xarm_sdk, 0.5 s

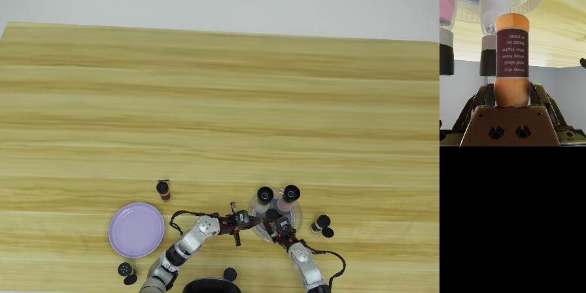R 297 -171 163, 79 44 -43, -49 87 -1, 37. L 265 -120 238, 24 -91 -34, 97 26 -1, 0. Camera 21 -2 1218, 44 0 -90, 5 -100 2
right.set_servo_cartesian([297.0, -170.8, 163.0, -178.8, 64.3, -149.3])
right.set_gripper_position(391)
left.set_servo_cartesian([265.2, -120.0, 238.2, -178.2, 70.3, 106.7])
left.set_gripper_position(0)

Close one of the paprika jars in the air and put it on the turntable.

right.set_servo_cartesian([334.9, -204.2, 129.0, -181.6, 63.7, -163.7])
right.set_gripper_position(0)
left.set_servo_cartesian([265.1, -120.0, 238.0, -178.2, 70.3, 106.7])
